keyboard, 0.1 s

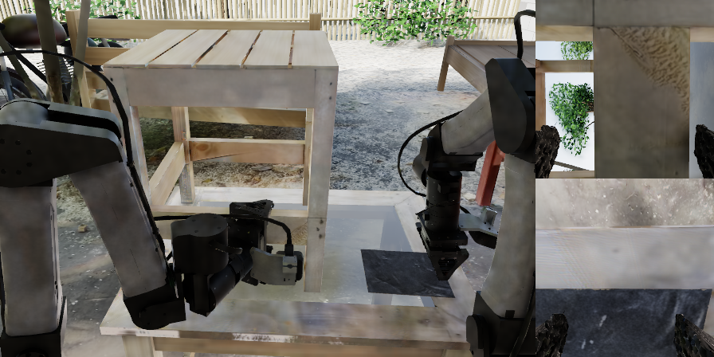R 334 512 643, 11 99 -4, -10 -3 -99, 71. L -3 392 590, 46 3 89, -1 100 -3, 89. Camera 540, 0 45 89, 100 0 0

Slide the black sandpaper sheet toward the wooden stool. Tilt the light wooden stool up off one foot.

R> d1 x1 L> d3 f1 w3
